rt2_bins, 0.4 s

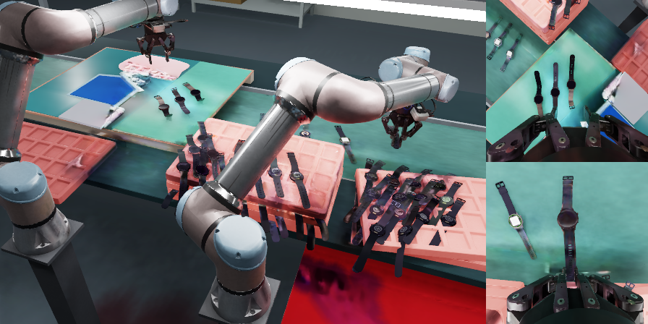R 710 -623 105, -22 -2 -98, 9 -100 0, 18. L 736 298 258, 0 0 -100, -67 75 0, 60. Camera -601 -525 940, 75 27 -61, 34 -94 0

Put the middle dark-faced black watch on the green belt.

0 127 128 105 128 128 128 243 128 128 128 128 128 128 81
